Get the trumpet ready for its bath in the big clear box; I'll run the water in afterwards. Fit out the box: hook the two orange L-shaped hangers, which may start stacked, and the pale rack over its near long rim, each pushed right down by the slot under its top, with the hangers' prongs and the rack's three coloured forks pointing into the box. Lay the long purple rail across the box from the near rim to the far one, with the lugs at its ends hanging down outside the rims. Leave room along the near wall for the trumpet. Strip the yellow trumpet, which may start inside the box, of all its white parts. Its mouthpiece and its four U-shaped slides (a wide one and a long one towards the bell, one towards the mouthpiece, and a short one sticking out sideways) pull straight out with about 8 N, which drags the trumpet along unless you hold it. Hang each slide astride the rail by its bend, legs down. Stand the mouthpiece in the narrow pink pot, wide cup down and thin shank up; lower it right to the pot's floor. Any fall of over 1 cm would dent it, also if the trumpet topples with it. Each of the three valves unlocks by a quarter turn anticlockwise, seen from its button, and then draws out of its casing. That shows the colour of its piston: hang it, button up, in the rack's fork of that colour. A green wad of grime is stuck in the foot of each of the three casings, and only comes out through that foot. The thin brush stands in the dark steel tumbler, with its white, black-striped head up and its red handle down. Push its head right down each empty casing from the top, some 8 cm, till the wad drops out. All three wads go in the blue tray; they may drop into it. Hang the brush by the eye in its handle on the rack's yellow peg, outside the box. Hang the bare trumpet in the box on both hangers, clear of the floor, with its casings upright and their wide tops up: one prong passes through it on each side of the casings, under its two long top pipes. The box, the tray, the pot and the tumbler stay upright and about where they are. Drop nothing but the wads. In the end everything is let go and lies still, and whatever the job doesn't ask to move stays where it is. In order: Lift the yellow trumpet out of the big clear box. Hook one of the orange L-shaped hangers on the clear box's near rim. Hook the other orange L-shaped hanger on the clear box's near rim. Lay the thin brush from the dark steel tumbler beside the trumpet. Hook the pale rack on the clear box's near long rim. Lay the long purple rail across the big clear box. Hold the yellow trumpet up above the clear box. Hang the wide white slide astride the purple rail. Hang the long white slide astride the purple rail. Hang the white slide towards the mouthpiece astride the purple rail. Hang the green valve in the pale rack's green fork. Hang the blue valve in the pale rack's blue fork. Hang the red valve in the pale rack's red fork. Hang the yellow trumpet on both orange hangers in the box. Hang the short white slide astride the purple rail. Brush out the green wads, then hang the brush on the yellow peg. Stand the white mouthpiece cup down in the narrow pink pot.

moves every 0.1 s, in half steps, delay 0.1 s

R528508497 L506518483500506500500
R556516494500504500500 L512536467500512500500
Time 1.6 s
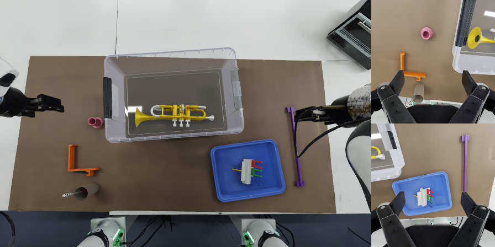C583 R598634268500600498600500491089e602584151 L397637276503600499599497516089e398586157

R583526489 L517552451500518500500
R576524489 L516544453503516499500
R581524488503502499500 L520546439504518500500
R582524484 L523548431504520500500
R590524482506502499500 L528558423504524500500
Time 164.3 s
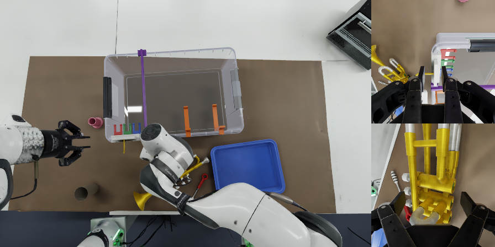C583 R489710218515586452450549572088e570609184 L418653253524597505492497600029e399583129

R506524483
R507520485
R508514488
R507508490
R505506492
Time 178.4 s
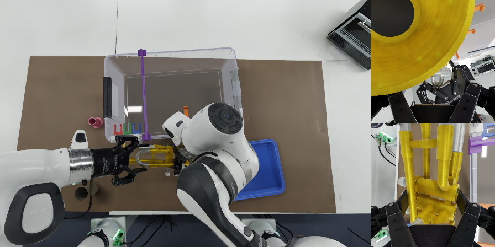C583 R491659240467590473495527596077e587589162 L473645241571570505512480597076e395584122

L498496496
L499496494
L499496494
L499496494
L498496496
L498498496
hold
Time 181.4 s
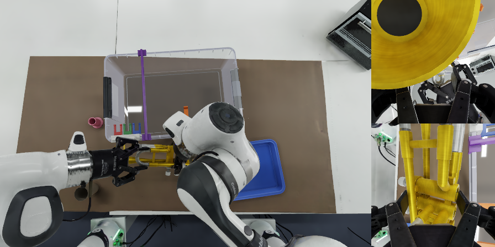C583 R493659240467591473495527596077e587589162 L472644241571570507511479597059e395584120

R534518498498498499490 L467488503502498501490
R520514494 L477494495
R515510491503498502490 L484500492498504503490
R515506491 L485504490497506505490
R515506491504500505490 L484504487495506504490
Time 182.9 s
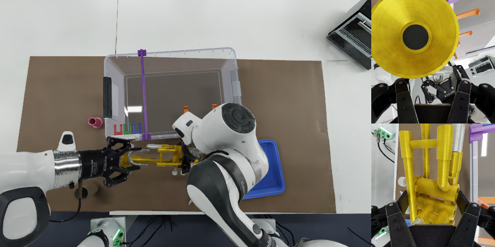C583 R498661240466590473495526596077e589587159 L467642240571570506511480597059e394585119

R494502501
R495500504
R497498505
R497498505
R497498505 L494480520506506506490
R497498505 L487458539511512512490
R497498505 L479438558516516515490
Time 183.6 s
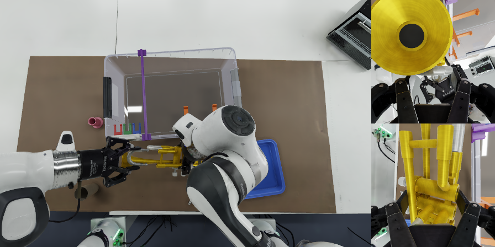C583 R498662239467590473495526596077e589587158 L466641241570571507513478597059e394585119

R497498505 L480434575518518516490
R497498505 L483440589519520519490
R497500505 L488448597516520520490
R498500503 L492454604518522521490
R496502502 L494456608518524521490
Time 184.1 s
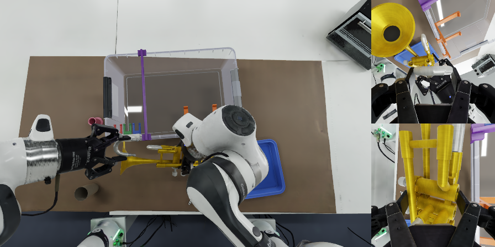C583 R498661239466590474495526596077e589587158 L461627250562578510525468591059e396584125

R496502502 L496462602518522521490
R497502501 L498466606518524521490
L499468609518526524490
L503474599516524520490
R504494491511502505490 L506480606516524522490
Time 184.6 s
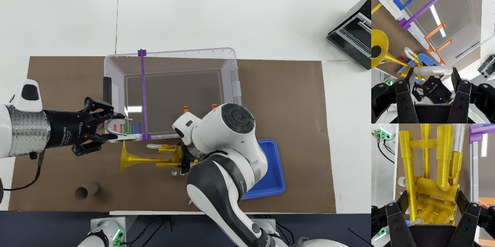C583 R497661240466590473495527596077e589587158 L458618266550585513544462581059e400583141

R508488484523508512490 L507486611518526524490
R511488483526508515490 L508492598516524520490
R526486471534512514490 L514498604516526522490
R538486463539514513490 L518506609518528524490
R542488465534514510490 L520508594516524520490
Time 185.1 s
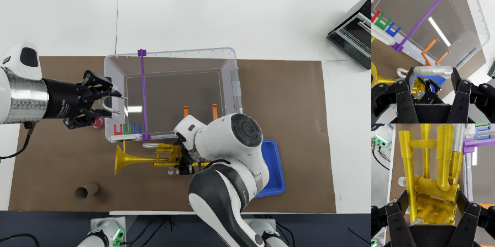C583 R494659240456588485496515599077e590585151 L455615281539590517560461570059e403585155

R547490464537516512490 L524516599515526521490
R546488465539518513490 L521524604515528524490
R543492473536516511490 L522524591515524521490
R544490469537516512490 L526532596515526521490
R542486468539516513490 L527542598516528522490
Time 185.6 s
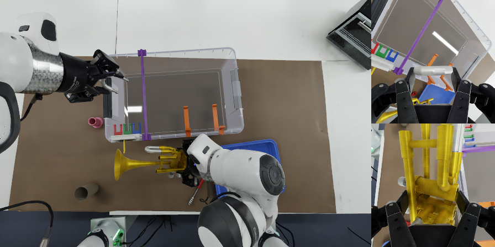C583 R496657237447585502502499600077e593582135 L454617294529593521572464559059e407590168

R539486473537516512490 L528540589516526520490
R540488478527512506490 L531550592515526521490
R538490482518510502490 L532558594516526522490
R533490490513506501490 L536560592518526521490
R528490497511506502490 L538568593518526521490
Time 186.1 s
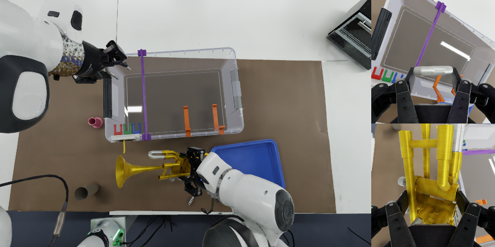C583 R498656233443581515507486599077e595582123 L453624307519595525585472545059e411596179

R524490499511506502490 L539576591518526521490
R524490499510506499490 L537578590518526521490
R522490495509504501490 L536584588516526520490
R517492492506502499490 L535588582516526520490
R510494492 L535590579516526520490
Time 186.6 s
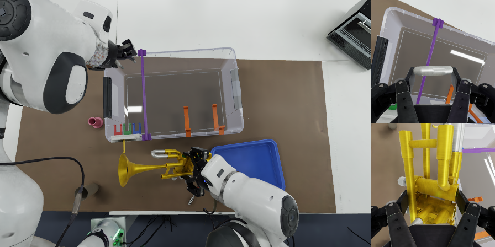C583 R501655234443580520510482598077e596583120 L454637321508595531594482530059e414603187

R503498495 L535594575516526520490
L535596570514524519490
R495502504 L535594563512522518490
R496502507 L535576549510518514490
R496502507 L533568541510518511490
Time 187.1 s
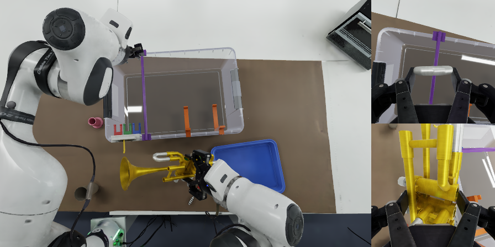C583 R502655232443580521510481598077e597583117 L454651331501593536598492520059e417608193

R496502507 L532558535508516510490
R496502507 L530554531507514507490
R496502507 L530552527507514507490
R496502507 L531550525507512507490
R496502507 L531546522506512506490
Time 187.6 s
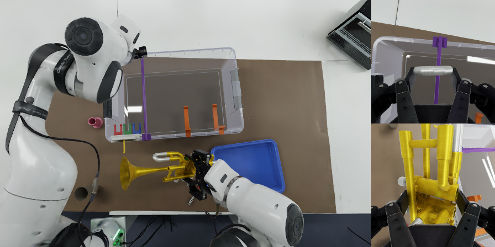C583 R502655232443580521510481598077e597583117 L453658335498592538599497514059e418612195

R496502507 L533542519507510504490
R496500507 L533540519505510503490
R497498505 L533540519505510503490
R498498503 L531540518505510503490
L532534516505510503490
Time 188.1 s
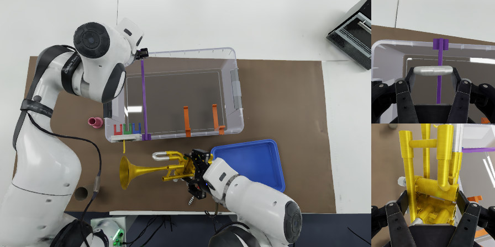C583 R501655233443580520510482598077e597583119 L453662337496592539599499512059e418613196

L534530514505508503490
L533526512504508500490
L533522512504508500490
L533522512504506500490
L534522510504506500490
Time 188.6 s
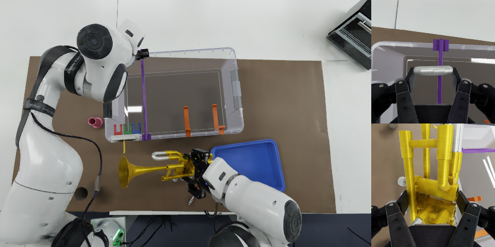C583 R501655233443580520510482598077e597583119 L453663337496592540599500511059e418614197

L530522510504506500490
L520516506
L507508504
hold
L494494498
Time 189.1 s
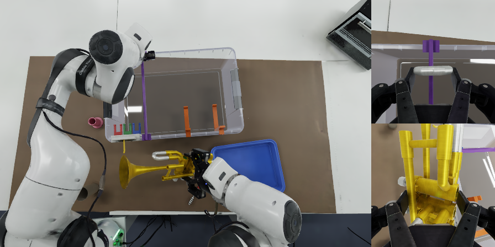C583 R501655233443580520510482598077e597583119 L458667339497591542600500508059e420615198

L494494498
L495494497
L498494496
L498494496
L499494494
L499496494
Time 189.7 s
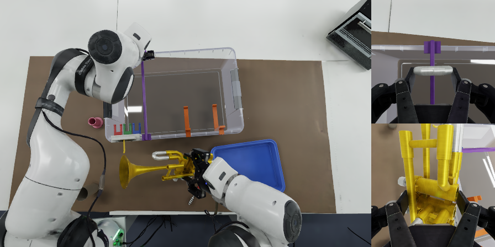C583 R501655233443580520510482598077e597583119 L458666339497591542600500508059e420615198

L499498494
L499500494
L499502494
L499504494
L498504496
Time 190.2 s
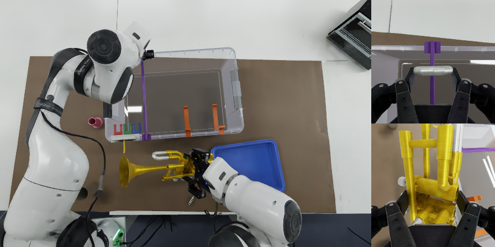C583 R501655233443580520510482598077e597583119 L457666339497590542600500508059e420615197

hold
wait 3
L499504497497500501490
L499508494
L499512494
L500514496
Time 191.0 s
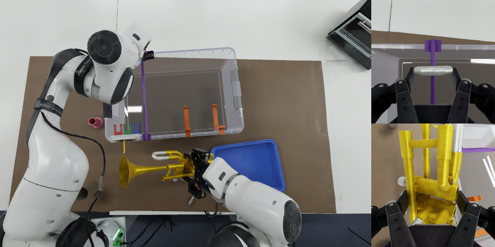C583 R501655233443580520510482598077e597583119 L457666338496591542600500508059e420615197

L499516497
L501518498
L502518501
L502516501
L502516504
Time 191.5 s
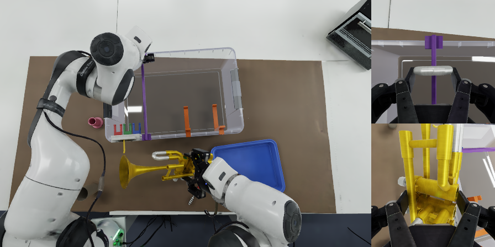C583 R501655233443580520510482598077e597583119 L457670337496592540600501508059e420615197

L502516504
L502518504
L501516506
L501516506
L501516506
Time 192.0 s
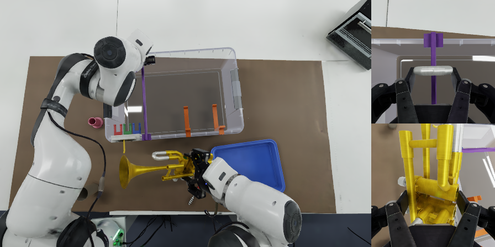C583 R501655233443580520510482598077e597583119 L457673337496592540600502507059e419615197

L501516506
L501516506
L503516507
L503516507
L503518507
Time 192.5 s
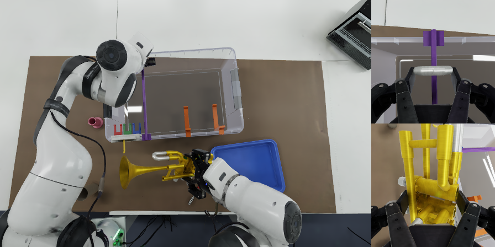C583 R502655233443580521510482598077e597583118 L457676337496592540600502506059e419615197

L503516507
L503518507
L503518507
L502520508
L503518509
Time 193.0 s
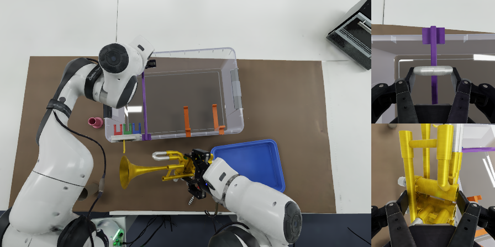C583 R502655233443580521510482598077e597583118 L457679337496592540600502506059e419615197

L503518509502496497490
L503518509502496497490
L505520510502496497490
L504520512502496497490
L506516513503496495490
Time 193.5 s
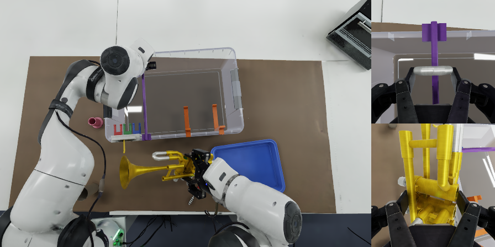C583 R502655233443580521510482598077e597583118 L456682336496592539600502505059e419615197

L506510513503494495490
L506508513503494495490
L506508513502494497490
L506508513502494497490
L506508513
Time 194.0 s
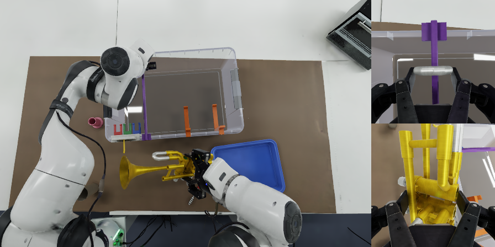C583 R502655233443580520510482598077e597583118 L457683336496592539600502506059e419615197

L504508512
L504508512
L502506508
L500506507
L501506506
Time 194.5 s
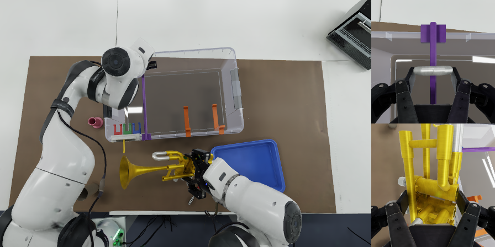C583 R502655233443580520510482598077e597583118 L457683338496591541600500508059e419615198

L501506503
L500506500
L501506498
L500506496
L500506496
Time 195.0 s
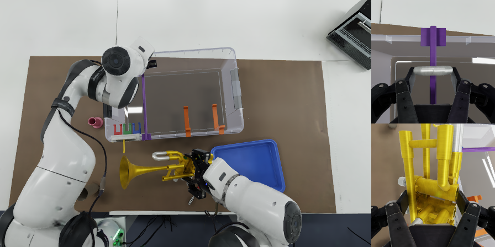C583 R502655233443580520510482598077e597583118 L457683339496591541600500508059e419616198

L500506496
L500506496497502501514
L500506496497502501513
L500506496497502501513
L500504496497502501508
L500494496
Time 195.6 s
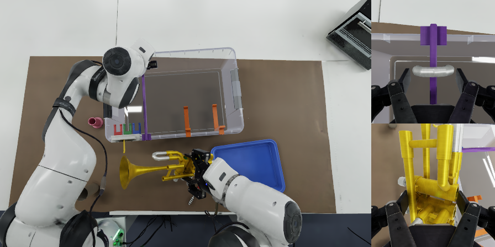C583 R502655233443580520510482598077e597583118 L457686338496592540600501508072e419617199

L499484497
L499482497
L499486494
L497492493
L498496492
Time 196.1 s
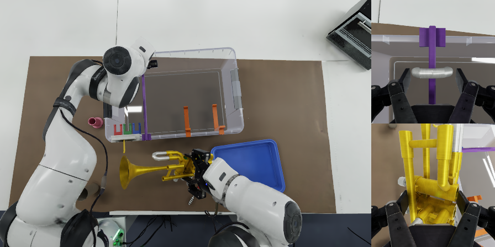C583 R502655233443580520510482598077e597583118 L457684339497591540600500508072e419617199

L498498492
L500472481
L501446469
L505424444498506496500
L509412423493512493500
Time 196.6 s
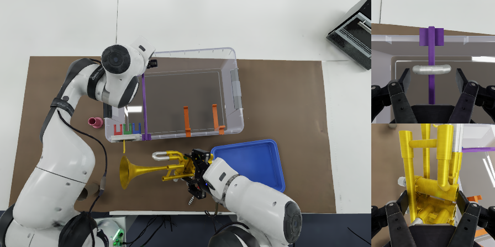C583 R502655233443580520510482598077e597583118 L458680338497591540600500507072e419615197

L514414393486524489500
L519418372480532483500
L519426360478538479500
L518430354476540478500
L518438357476540478500
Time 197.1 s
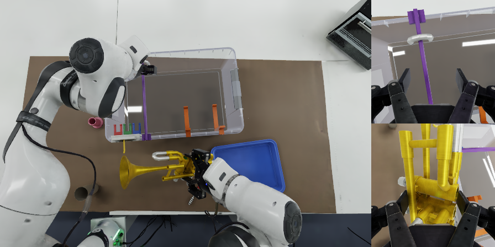C583 R502655233443580520510482598077e597583118 L463661318513595530599491487072e413602186

L518442362476540478500
L518452376480538480491
L516460391481534481491
L514470412485528483492
L514474416483526482496
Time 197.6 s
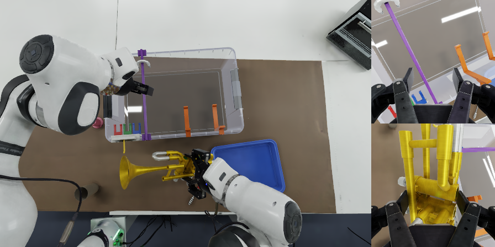C583 R502655233443580520510482598077e597583118 L467649296529595511591477464063e408593175

L516474415483528482500
L513476425485524483500
L514476423486526481495
L517474418484526480495
L515478424486524481500
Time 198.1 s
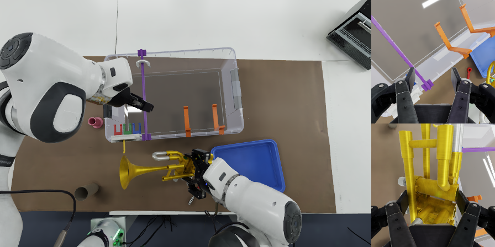C583 R502655233443580520510482598077e597583118 L470644282537593496581466452057e406591171

L518478421486524481500
L520480418484524480500
L518482424485522483500
L520484420485522483500
L523486420486524481500
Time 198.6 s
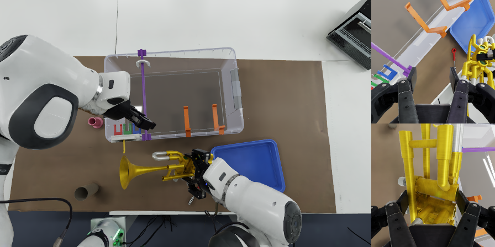C583 R502655233443580520510482598077e597583118 L474639267543588480567454442054e406590168

L523488420486522481500
L515492443490514486500
L511494453491510487500
L513496458491508487500
L513496458491508487500
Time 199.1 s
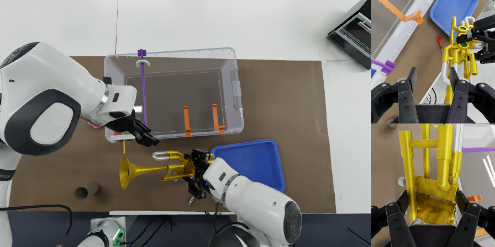C583 R502655233443580520510482598077e597583118 L478637255544583467555445437054e406589166

L511498464493506488500
L508498469494504491500
L506498475494502491500
L505498477495502492500
L506498480497500491500
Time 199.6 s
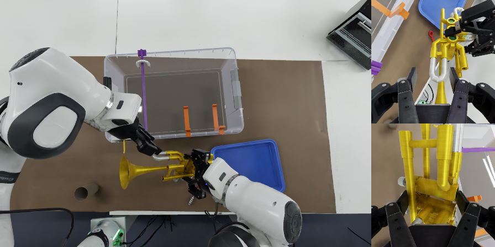C583 R502655233443580520510482598077e597583118 L481636248544580460549441436054e406589165

L506498480497500491500
L505498482495500492500
L501498487497498493500
L500498493497496493500
L499498497497496493500
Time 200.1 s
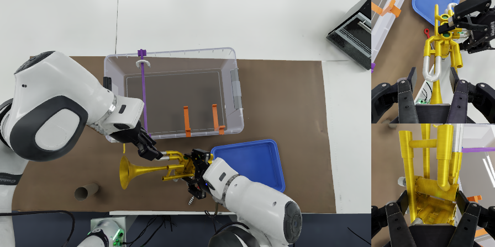C583 R502655233443580520510482598077e597583118 L482636245544579458546439435054e406588165

L498500499497494493500
L498500499499494494500
L500500500499494494500
L497500501500496496500
hold
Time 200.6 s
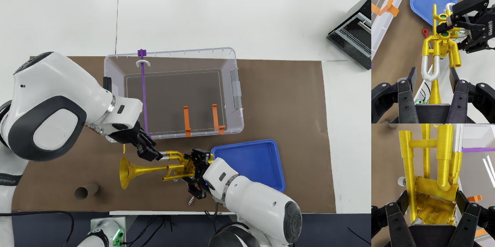C583 R502655233443580520510482598077e597583118 L482636245546578457545438436054e406588164

L501502503
L504502505
L504502505
L502502504
hold
